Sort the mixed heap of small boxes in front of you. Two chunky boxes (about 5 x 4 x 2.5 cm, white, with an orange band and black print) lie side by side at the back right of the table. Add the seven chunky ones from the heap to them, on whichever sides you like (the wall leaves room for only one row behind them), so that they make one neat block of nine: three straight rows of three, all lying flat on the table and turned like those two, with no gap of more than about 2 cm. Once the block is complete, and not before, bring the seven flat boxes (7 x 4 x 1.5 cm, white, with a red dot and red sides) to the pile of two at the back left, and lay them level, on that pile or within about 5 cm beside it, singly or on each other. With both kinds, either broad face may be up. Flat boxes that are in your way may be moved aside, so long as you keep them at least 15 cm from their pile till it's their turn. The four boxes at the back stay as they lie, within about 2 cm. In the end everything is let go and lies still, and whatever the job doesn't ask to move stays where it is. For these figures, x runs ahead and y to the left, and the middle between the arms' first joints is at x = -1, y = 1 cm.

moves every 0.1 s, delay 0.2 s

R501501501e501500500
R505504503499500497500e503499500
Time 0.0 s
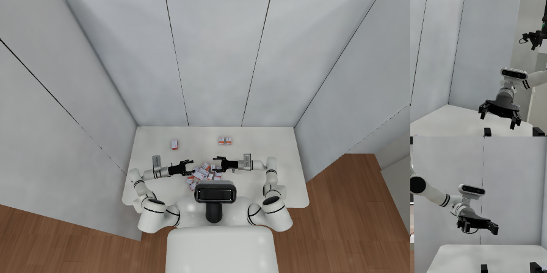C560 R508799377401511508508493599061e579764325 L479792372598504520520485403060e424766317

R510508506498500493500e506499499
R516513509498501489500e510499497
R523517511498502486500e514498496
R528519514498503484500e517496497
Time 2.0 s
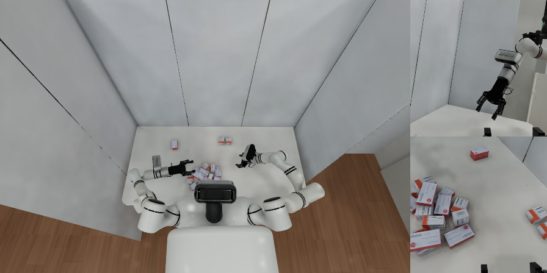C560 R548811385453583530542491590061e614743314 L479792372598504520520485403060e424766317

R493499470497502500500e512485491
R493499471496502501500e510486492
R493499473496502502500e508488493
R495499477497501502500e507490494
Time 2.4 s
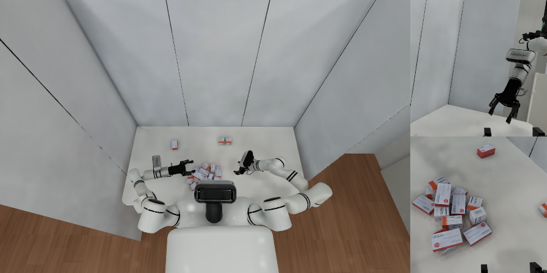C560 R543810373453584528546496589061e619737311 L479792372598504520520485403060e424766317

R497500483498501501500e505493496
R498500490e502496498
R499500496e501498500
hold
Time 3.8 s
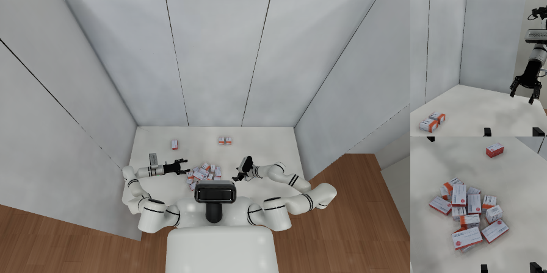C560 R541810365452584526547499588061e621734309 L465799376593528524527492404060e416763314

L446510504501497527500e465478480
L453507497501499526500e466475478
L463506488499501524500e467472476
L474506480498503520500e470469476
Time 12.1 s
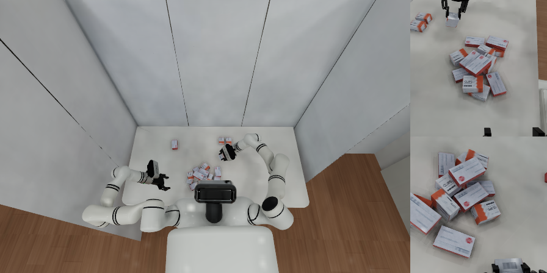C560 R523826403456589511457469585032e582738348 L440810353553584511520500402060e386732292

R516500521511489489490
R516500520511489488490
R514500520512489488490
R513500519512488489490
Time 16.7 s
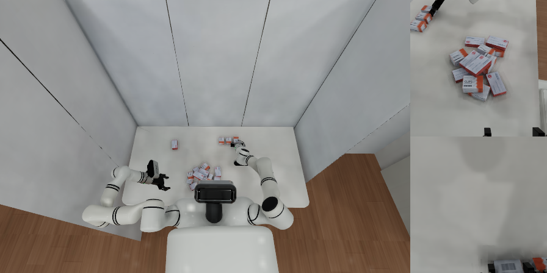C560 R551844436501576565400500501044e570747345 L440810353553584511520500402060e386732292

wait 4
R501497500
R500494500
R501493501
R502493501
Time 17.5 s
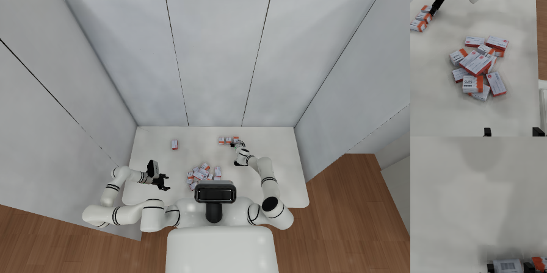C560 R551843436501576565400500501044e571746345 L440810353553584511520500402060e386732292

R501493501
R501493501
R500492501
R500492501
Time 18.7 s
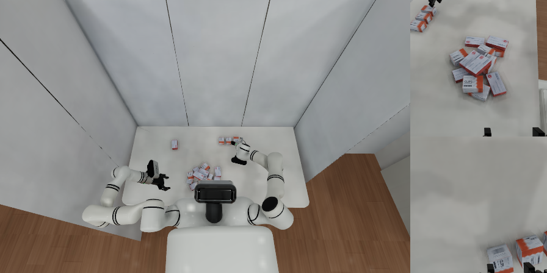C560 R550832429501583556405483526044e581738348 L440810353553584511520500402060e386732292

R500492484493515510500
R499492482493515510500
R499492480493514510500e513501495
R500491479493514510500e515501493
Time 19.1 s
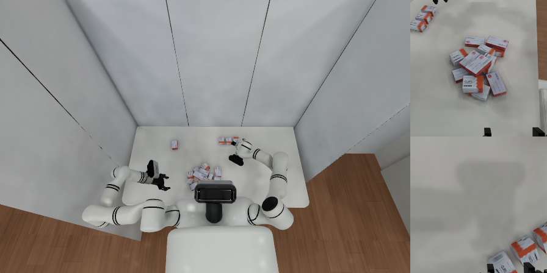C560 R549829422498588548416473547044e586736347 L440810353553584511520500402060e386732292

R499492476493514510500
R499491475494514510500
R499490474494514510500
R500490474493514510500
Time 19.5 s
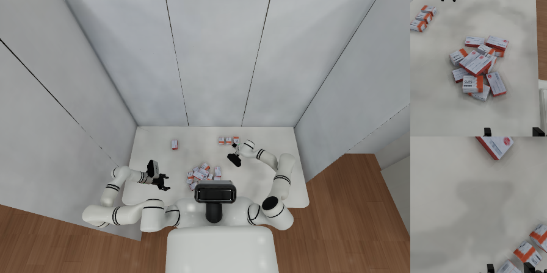C560 R547825412494591541433466566044e592736344 L440810353553584511520500402060e386732292

R499491476493514511500
R499491477493514511500
R500492477493514510500
R499492478493514510500
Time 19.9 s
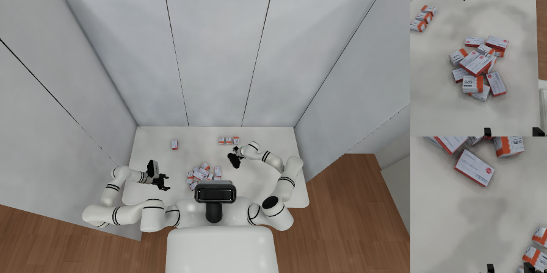C560 R546821402487593534454464581044e598735340 L440810353553584511520500402060e386732293

R499492478493514510500 L512500508500506504500
R499492479494514510500 L525501516499511508500
R500495486496508506500 L521499515501510506500
R500495485496508506500 L520499514501511506500
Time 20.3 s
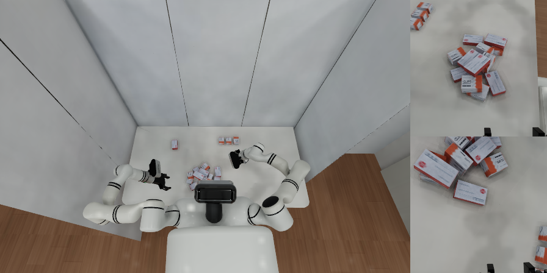C560 R545818393479593529477466591044e603736336 L445810355549587506514499401060e387732299

R498492481494512509500 L523502515499512509500
R498493477493514510500 L530499521500515510500
R499493477493514510500 L528500519500516511500
R498493477493514511500 L527500518500516510500
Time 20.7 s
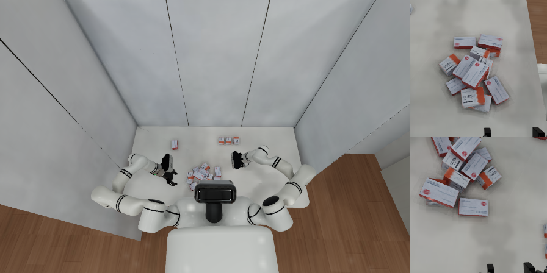C560 R544815386473593526495471596044e608737330 L454811361539592499498499400060e392732317

R499493478494514511500 L525501517500515510500
R498494478494514510500 L524504516499515511500
R498495478493514510500 L526506516499515511500
R498495481494513510500 L526508516500514509500
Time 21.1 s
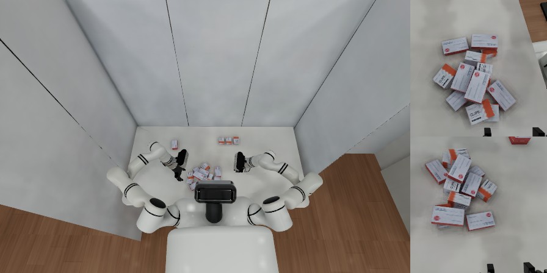C560 R543812375463589524522483596044e614739320 L465812368522597490475496403060e408731338

R499496484495512509500 L523509514500512508500
R499496487496509507500 L517508511499510507500
R499497490497507505500 L515507509499508505500
R499498493497506504500 L511507507500506504500
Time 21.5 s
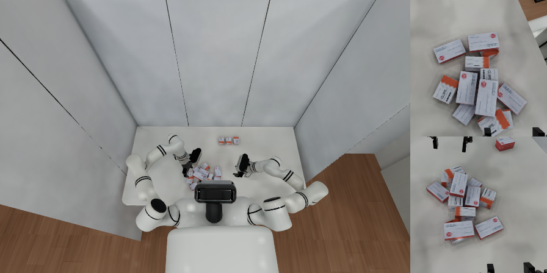C560 R542811370457587525536492593044e616741313 L473816372511599488462493408060e422731348

R499498495498504504500 L509506505500505503500
R498498496499503503500 L507505505500503503500
R499498497499503502500 L506504504500503503500
R499499498499503502500 L505503503500503502500
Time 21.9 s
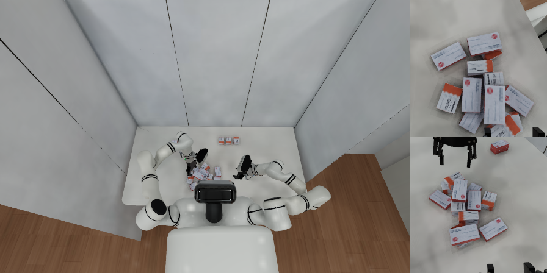C560 R542810367454585525542497590044e617742309 L476818375505599487457490410060e432731352

R499499498499503502500 L505503503500502502500
R499498497499502502500 L504503503500502502500
R499498498500502502500 L505503503500503502500
R499499499 L503502503
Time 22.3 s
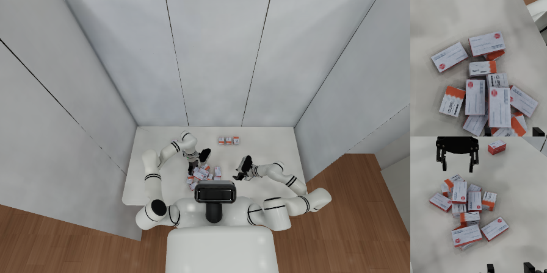C560 R541810365453585525546499589044e618742307 L479819376502599487454489412060e437731353

hold
R499499501
R499499501
R499499501
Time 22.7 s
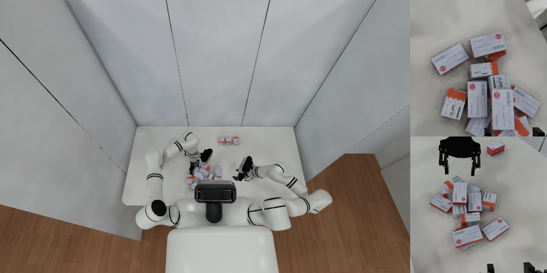C560 R542810365453584526547499588044e618742306 L479820376501599486453489413060e440731353

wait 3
L505511496
L510522492
L511527490
L509525492
L507521494
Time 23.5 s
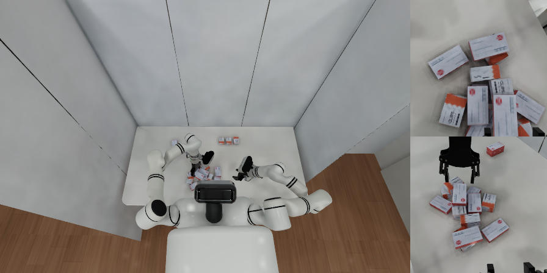C560 R541810365453584526547499588044e618743305 L482828374501599487452489413060e442735352

L505518495
L503513497
L502509497
L501504499500500499462
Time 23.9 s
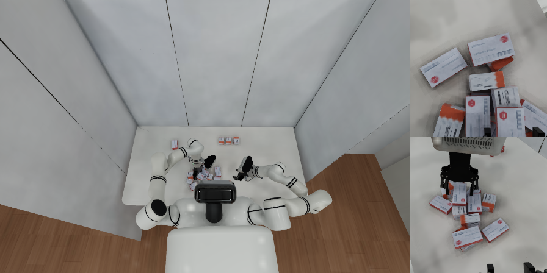C560 R541810365452584526547499588044e618743305 L484834372501599487452488413060e444738351

L500502499500500500462
L500501500500499500473
L500500500500500500486
L500500501500500500486
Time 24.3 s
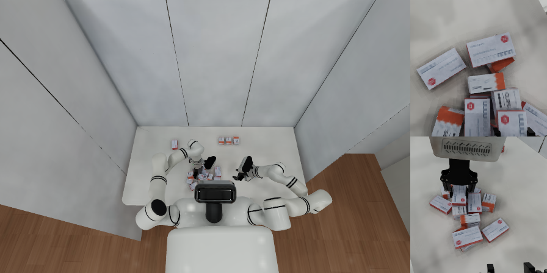C560 R541810365452584526547499588044e618743305 L484835372501599487452489413036e444739351

L500500501500500500486
L501495500
L501490500
L500483500
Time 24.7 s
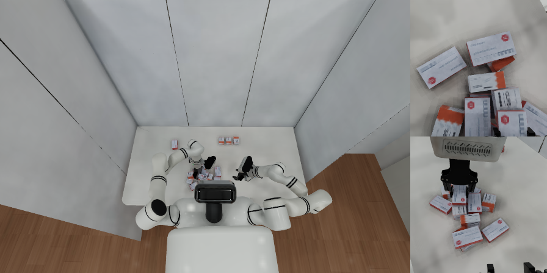C560 R541810365452584526547499588044e618743305 L484834372501599487452489413036e444738351

L499479500
L499486501
L499495501
hold
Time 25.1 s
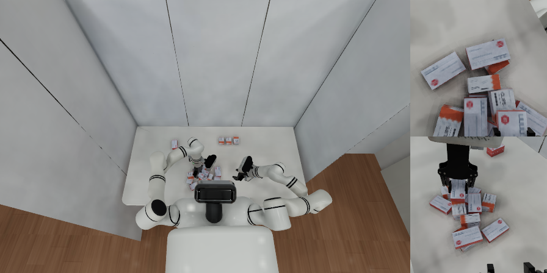C560 R541810365452584526547499588044e618743305 L484828372501599487452489413036e442736352

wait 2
L485495500500501499490
L471490500500503498490
L461490500500503498490
L474493500500502498490
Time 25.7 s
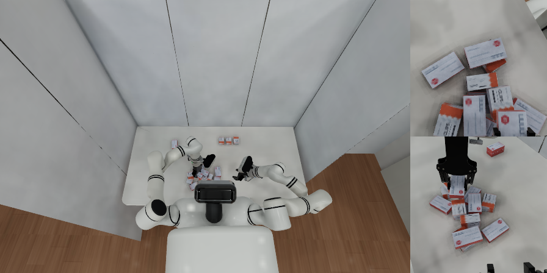C560 R541810365452584526547499588045e618743305 L479826372502599487449490414036e437735351

L473496500500503498490
L469496499500504497490
L461496500500503497490
L473497500500502498490
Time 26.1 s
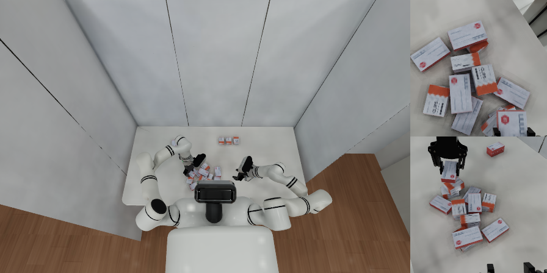C560 R541810365452584526547499588045e618743305 L467823373504599487444492417036e426733349

L474502500500502498490
L470505499500505497490
L461507499501504498490
L475505500
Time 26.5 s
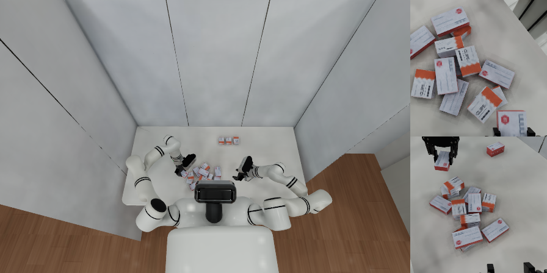C560 R541810365452584526547499588045e618743305 L455823373507599487438494421036e417733345

L479512500500502498490
L477520501500504496490
L470525498500503497490
L482517498
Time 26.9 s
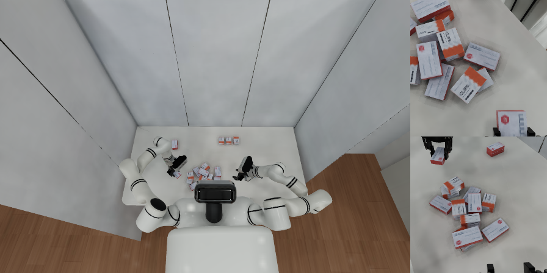C560 R541810365452584526547499588045e618743305 L444828374510599487434496425036e411734341

L488518499500501498490
L490521500500503498490
L489521498500502498490
L492516499
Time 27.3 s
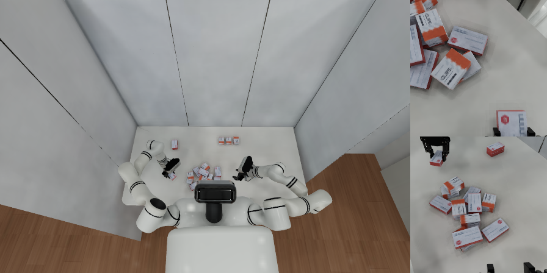C560 R541810365452584526547499588045e618743305 L438836374512598487431498428036e410737338

L493513499500501499490
L496511500
L498509499
L500508499
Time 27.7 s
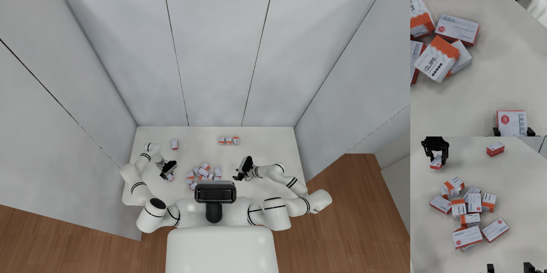C560 R541810365452584526547499588045e618743305 L434841374513598487429500429036e411740338

L500508499
L500506499
L500505500
L499506500
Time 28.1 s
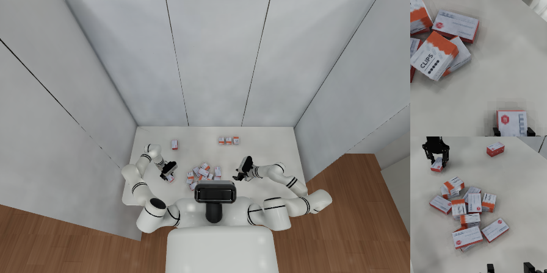C560 R541810365452584526547499588045e618743305 L435844373513598487430500429036e412741338

L500506500
L500504500
L500502500
hold
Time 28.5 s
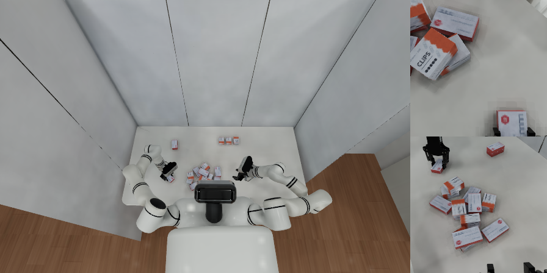C560 R541810365452584526547499588045e618743305 L435845373513598486430500429036e413742338

hold
L499501501500501500515
L499501501500501500515
L500500500500500500512
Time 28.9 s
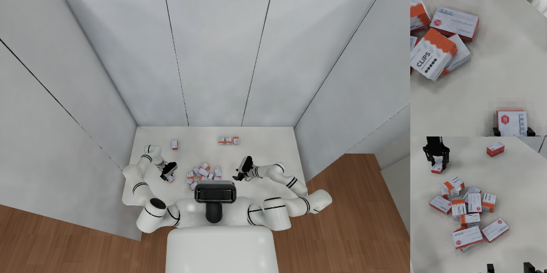C560 R541810365452584526547499588045e618743305 L434846373513598486429500429038e413742338

hold
hold
hold
hold
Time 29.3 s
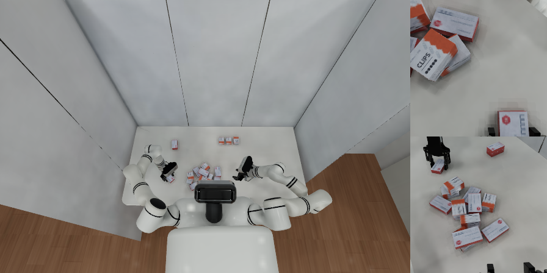C560 R541810365452584526547499588045e618743305 L435846373513598486429500430050e413742338

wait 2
L500492500
L500484500
R485499500497505498514 L501481498499494497500
R470499500494510495514 L502482496499488495500
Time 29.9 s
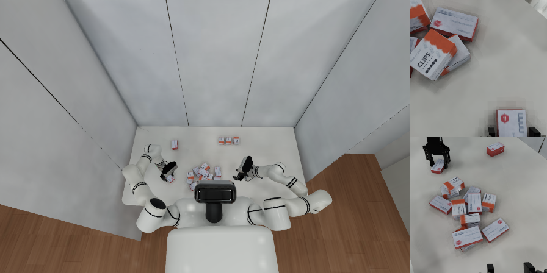C560 R541810365452584526547499588045e616743308 L434843374513598487429500430050e411741337

R469497500496506495510 L500487495499490496500
R471499501496506494500 L502487491498490496500
R468502500494510492500 L504485488498486494500
R473500500497506495500 L502489491499490495500
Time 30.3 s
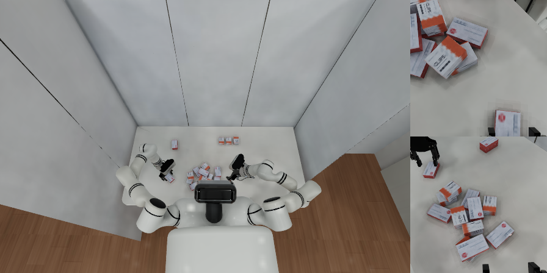C560 R532810365462589524560504580057e607747320 L435837372521597488441502419050e406739334

R472500500496506495500 L500489490499489496500
R471504500493512492500 L505484489498485494500
R460503499493511492500 L503482487498484493500
R461504497493511492500 L503481486498485494500
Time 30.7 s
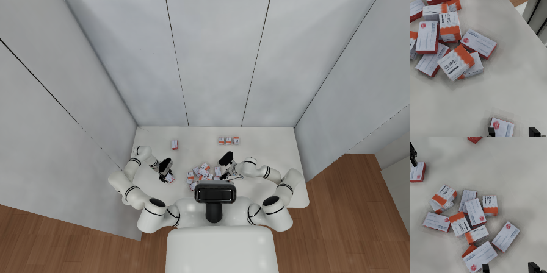C560 R520811366474594521573505569057e590749335 L436831368530595490457505410050e399737327

R473502497496507495500 L502487491499490496500
R472500498499506499500 L502489493499491496500
R469501501501510501500 L503487492499488495500
R468501499502509502500 L502488492499489496500
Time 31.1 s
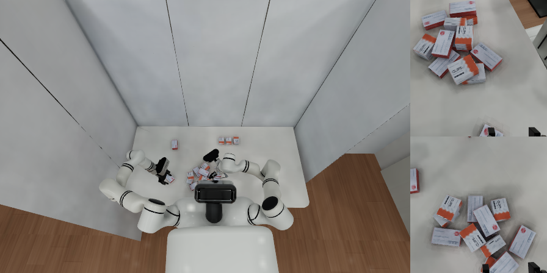C560 R508813366483597517582504557057e570749343 L437825364538592494474505404050e393735318

R468502498503509503500e476494504 L501487491499489496500
R466502500504512504500e475492504 L503485491499487494500
R472500501504508504500 L502489492499489495500
R472505500504508503500 L502489492499489496500
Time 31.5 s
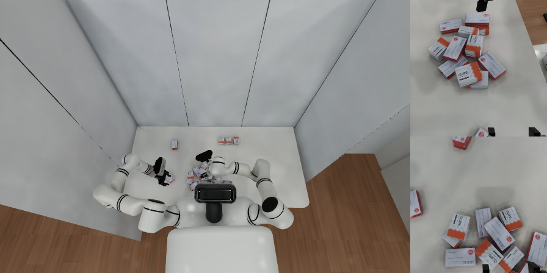C560 R495813366482596524590506543057e560749344 L438819360545589500491504400050e389733311

R471510500504511504500 L503486491499488496500
R470509497504509504500e477493499 L502487491499490496500
R476509498503507503500e482488504 L501490492499492496500
R481507502503504502500 L501491495499493497500
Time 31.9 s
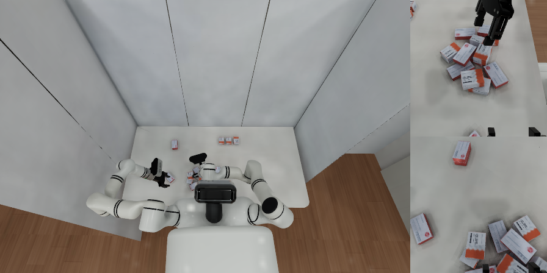C560 R483817366481593531595509529057e551748343 L439815356550587505507502400050e386731302

R485507501502504502500 L501493495499494498500
R488506499501503501500 L502494497500496498500
R490505499501502501500e489487504 L502495497500497498500
R492504500501502501500e491483508 L501496498500497499500
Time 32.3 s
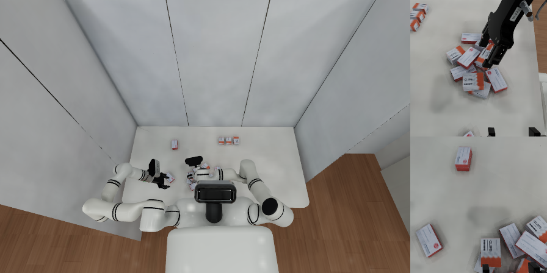C560 R477819367481592535597511524057e545746343 L439812354552585508515501401050e385730297

R494502503502502500500 L501497498
R495502503 L501497499500498499500
R494503500501501501500 L501497499
R495503501e493487505 L501497499500497499500
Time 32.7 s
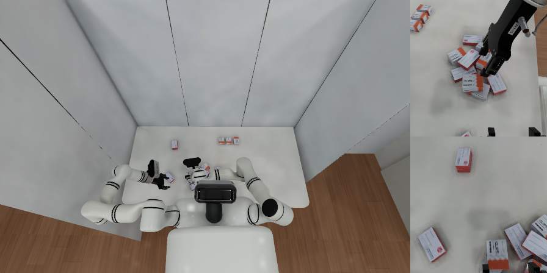C560 R474821367482591537597511521057e542742344 L440811353553584510518500402050e385729295

R496503500501502500500e492483506 L501497499
R498499503 L501498500
R499499502 L501498500
hold
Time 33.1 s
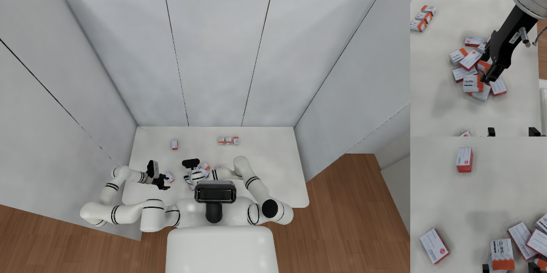C560 R473822367482591538597512519057e540739345 L440810353553584511520500402050e385728293

hold
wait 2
R499512504
R498524507
R498527505
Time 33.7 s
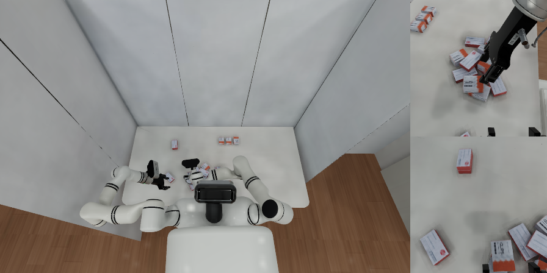C560 R472823368482591538598511519057e539739344 L440810353553584511520500402050e385728293

R497525503e495500497
R497521502e493496498
R496516502
R496511500
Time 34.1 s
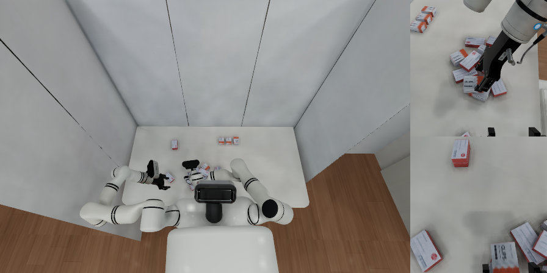C560 R472834370482591538598511519057e537741342 L440810353553584511520500402050e385728293

R497507499
R498503500500499501464
R500501500500499501464
R501500501500500500474
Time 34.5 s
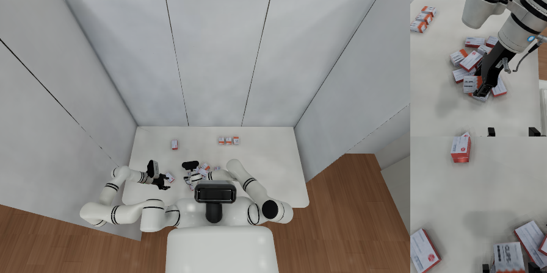C560 R471837370481591538597512519048e534739342 L440810353553584511520500402050e385728293

R501500501500501500489
R500500500500500500489
R499500499500500500489
R500495500
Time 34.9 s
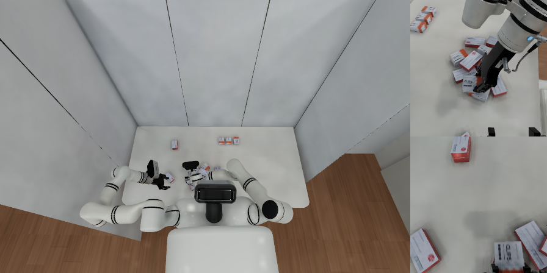C560 R471837371481591538597512519033e535739342 L440810353553584511520500402050e385728293

R500490500
R500483502
R500479502
R500486502e499485506
